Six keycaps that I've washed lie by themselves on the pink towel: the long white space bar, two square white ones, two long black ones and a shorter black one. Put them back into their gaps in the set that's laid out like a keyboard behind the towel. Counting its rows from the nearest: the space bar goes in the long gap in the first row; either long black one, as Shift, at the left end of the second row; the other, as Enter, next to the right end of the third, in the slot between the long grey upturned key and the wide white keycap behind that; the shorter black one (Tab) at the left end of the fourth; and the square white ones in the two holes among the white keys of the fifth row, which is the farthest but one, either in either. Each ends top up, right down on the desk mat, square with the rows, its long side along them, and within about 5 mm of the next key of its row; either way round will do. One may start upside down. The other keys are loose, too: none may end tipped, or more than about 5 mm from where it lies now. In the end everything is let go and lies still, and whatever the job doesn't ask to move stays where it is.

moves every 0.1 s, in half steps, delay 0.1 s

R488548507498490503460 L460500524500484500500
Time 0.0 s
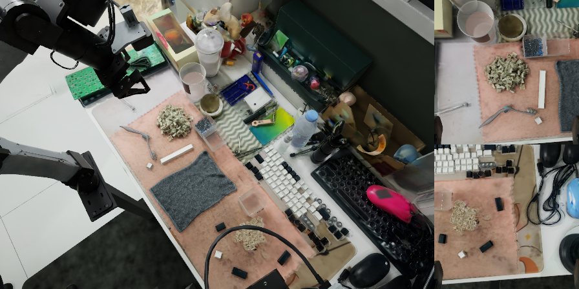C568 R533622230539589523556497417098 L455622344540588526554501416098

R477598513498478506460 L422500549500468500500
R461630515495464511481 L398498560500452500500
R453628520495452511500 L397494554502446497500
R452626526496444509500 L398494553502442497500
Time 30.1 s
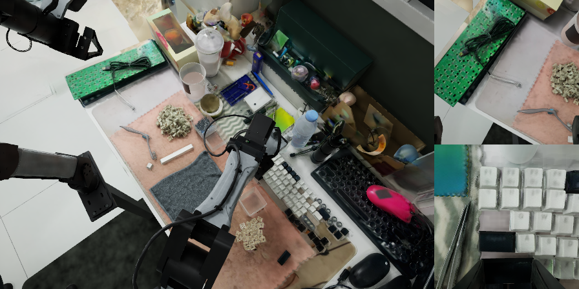C568 R533692314530593519562496422035 L420622365518588544592501460098

R499496504
R501496503
R501496503
R501496503
R501496503
R502496501
R502502501
R503508499498500499500
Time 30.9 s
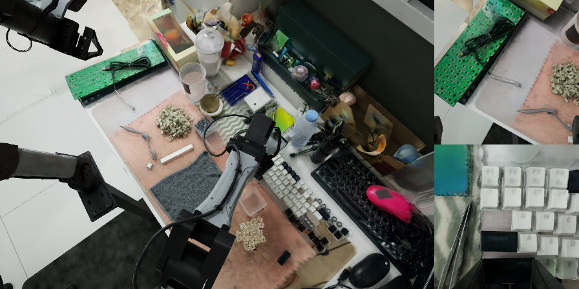C568 R533692314530593520562497421035 L420622365518588544592501460098

R501514496496500502500
R500514493
R501506496
hold
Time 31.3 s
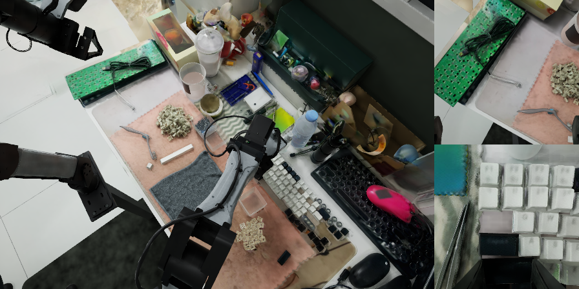C568 R533694314529594519562497422035 L420622365518588544592501460098

hold
hold
hold
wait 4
R502496501
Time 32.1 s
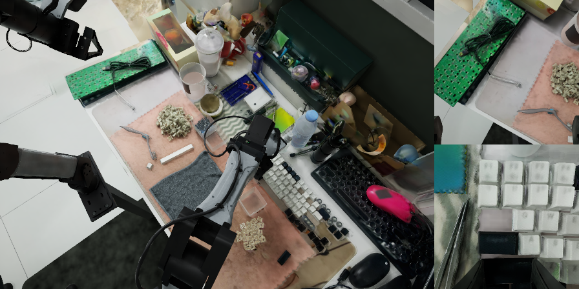C568 R533694314529594519562497422035 L420622365518588544592501460098

R502496501
hold
hold
hold
R502498501501500498504
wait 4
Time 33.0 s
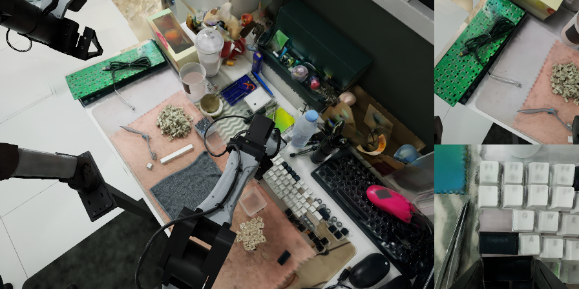C568 R533694314529594519562497422038 L420622365518588544592501460098

hold
hold
hold
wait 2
R502474504505500496500
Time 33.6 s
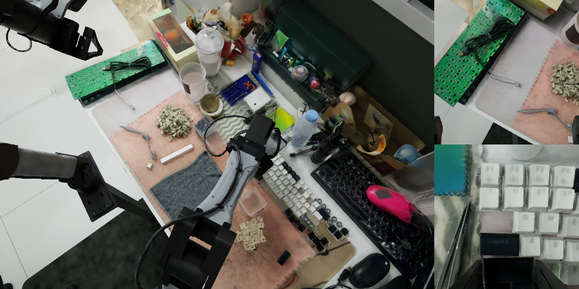C568 R533694314529594519562497422038 L420622365518588544592501460098

R506446509509500494500
R507420512515500491500
R509392515519500489500
R496378492518486490500
R479380467514470493500
R461412436509452497500
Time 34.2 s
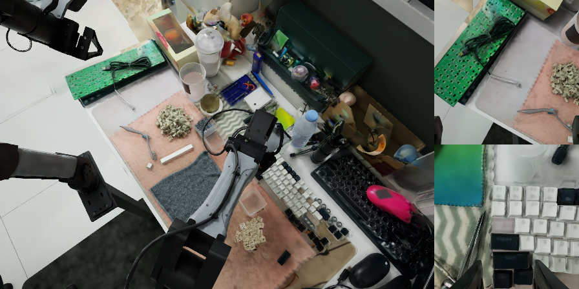C568 R534684316532591526563500422038 L420622365518588544592501460098

R451444425506440499500
R441476418502430501500
R436490419502426501500
R432490422503422502500
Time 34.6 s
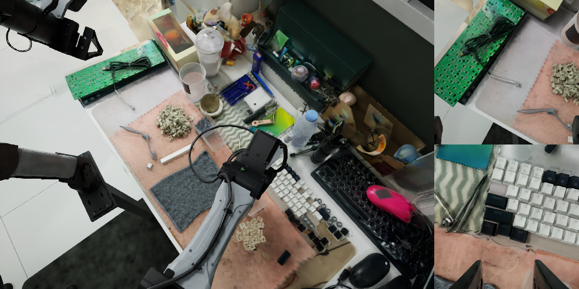C568 R529674304527590535578501438038 L420622365518588544592501460098

R431486423506420502500
R431484426508420503500
R430486425508420503500
R426492423508418503500
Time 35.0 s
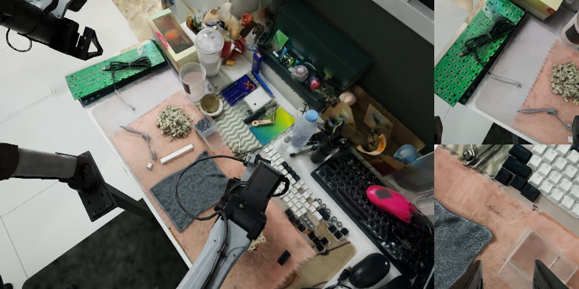C568 R520673289512590542595502468038 L420622365518588544592501460098

R428496421509418504500
R430510425509418504500
R431524430512418503500
R438546445512422503500
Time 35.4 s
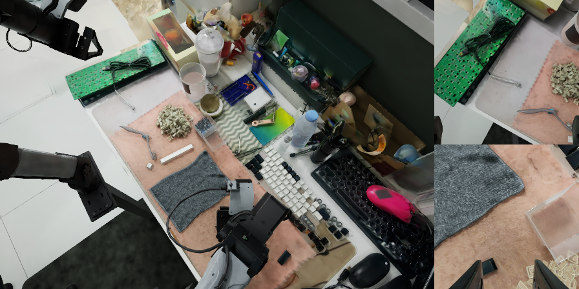C568 R510675274492590543600505508038 L420622365518588544592501460098

R448558459511428505500
R461556476509448504500
R468556486507468507500
R477534495506482506500
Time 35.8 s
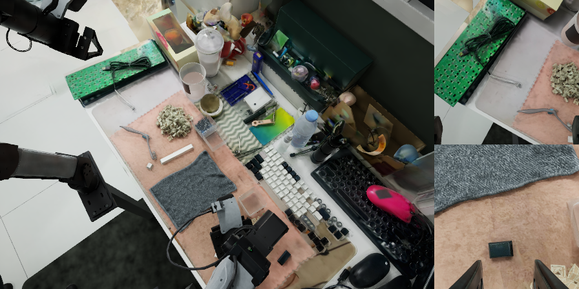C568 R505683267480589541593504537038 L420622365518588544592501460098

R481518497504490508500
R484508499504494508500
R482508498502496508500
R485506497502496508500
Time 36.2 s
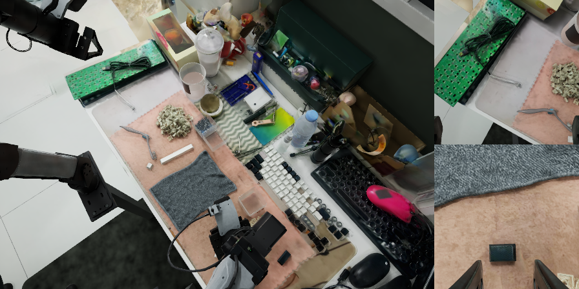C568 R504686267478589541591503541038 L420622365518588544592501460098

R485506497502496508500
R485506497502496508500
R485506497502498508500
R485506497502498508500
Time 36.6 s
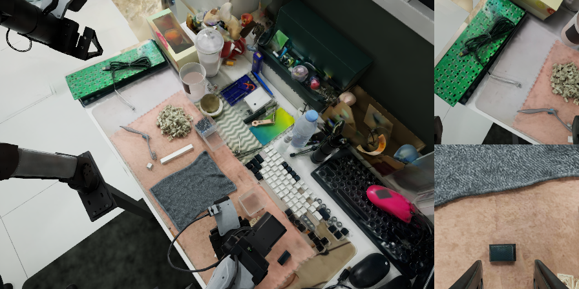C568 R504686267478588541591503542038 L420622365518588544592501460098

R485506497502498508500
R485506497502498508500
R485506497502498508500
R485506497502498508500
R487506498502498508500
R491504499501498506500
R494504498
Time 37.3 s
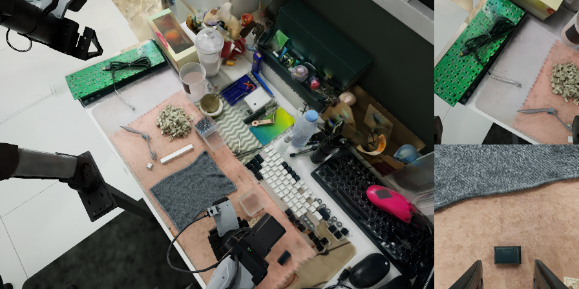C568 R503686267476588542591505542038 L420622365518588544592501460098

R496502499
R496502499
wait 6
R497514501504500498506
R497522501508500496506
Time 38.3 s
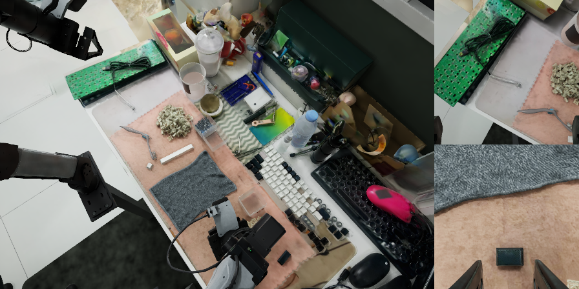C568 R502687267475587542590505543040 L420622365518588544592501460098

R496524499508498496500
R497518501508498496500
R501514503508498496500
R499514502508500496500
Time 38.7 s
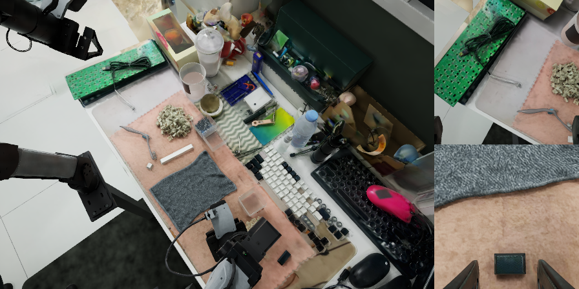C568 R502691267477586545590501543044 L420622365518588544592501460098

R499514502509500497500
R499514502507500497500
R502506501
hold
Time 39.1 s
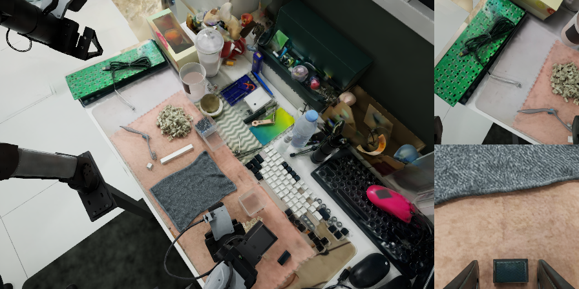C568 R501694267479584549590497544044 L420622365518588544592501460098

hold
hold
hold
hold
hold
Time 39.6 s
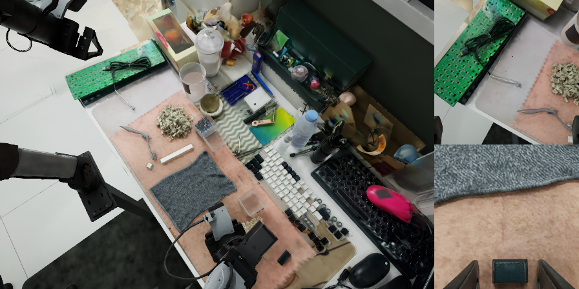C568 R501694267479584550590497544044 L420622365518588544592501460098

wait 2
R500500500500500500495
R500500500500500500495
R500500500500500500493
R500500500500500500493
R500500500500500500493
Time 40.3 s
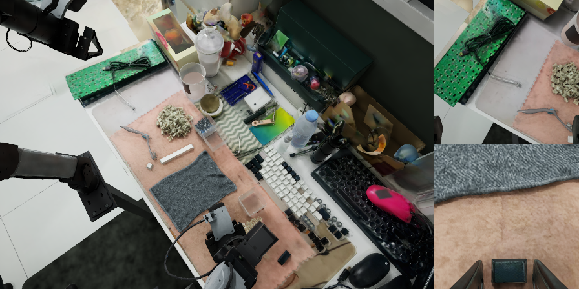C568 R502694267479584550590497544036 L420622365518588544592501460098

R500500500500500500493
R500500500500500500493
R500500500500500500493
R500500500500500500493
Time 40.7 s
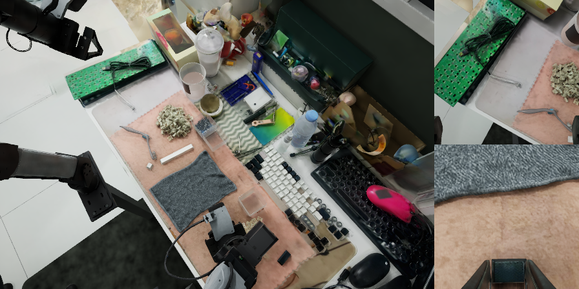C568 R502694267479584550590497544025 L420622365518588544592501460098

hold
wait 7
R506482506506500494500
R511462512512500489500
R516442515518500483500
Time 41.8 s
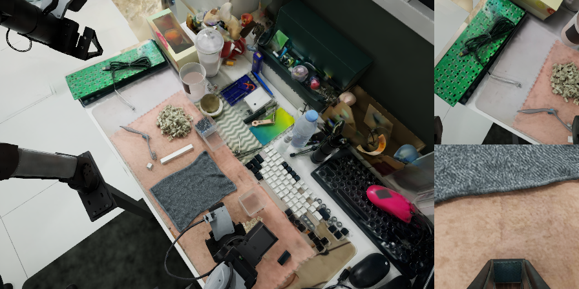C568 R502694267479584550590496544022 L420622365518588544592501460098

R518428519522500478500
R516432515520500480500
R511442512517500482500
R507462507510500488500
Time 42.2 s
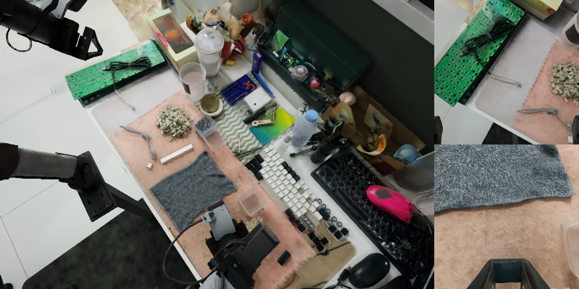C568 R504684270487580558589484543022 L420622365518588544592501460098

R504476505507500493500
R502486501
R502486501
R502486501
R502486501
R502486501
R502486501
R502486501
R502486501
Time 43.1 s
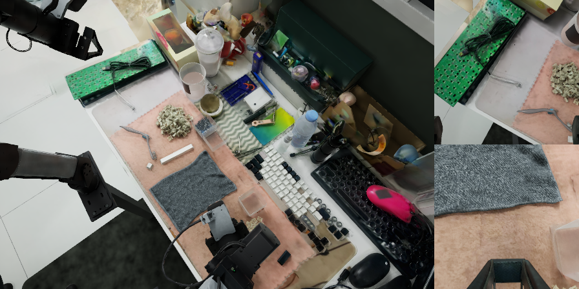C568 R505682270489579560588480542022 L420622365518588544592501460098

R502488501
R502494501
hold
hold
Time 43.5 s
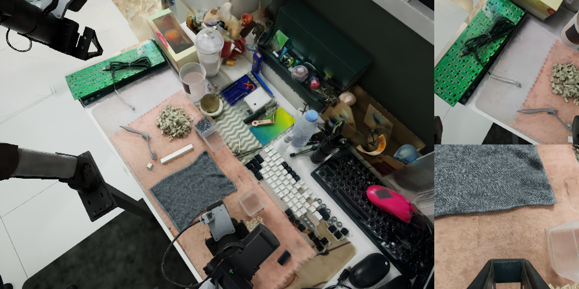C568 R505681270490578561588478542022 L420622365518588544592501460098

hold
R513468520498516503500
R524438540497530505500
R546432571498550506500
R560444590499564504500
R565476593496576509500
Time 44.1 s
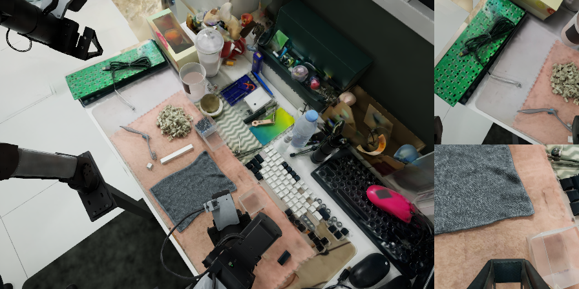C568 R508673277497578563593479531022 L420622365518588544592501460098

R568500590492582516500
R571506588492584516500
R576502591496586514500
R577498594499586509500
